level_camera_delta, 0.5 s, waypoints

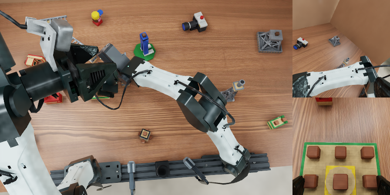R -195 820 315, -69 73 -2, -4 -1 100, 77. L -92 400 207, 82 28 50, 57 -42 -70, 63. Camera 883, -1 95 31, 100 1 0

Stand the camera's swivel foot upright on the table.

R502523500498497502484 L499506502499500501501
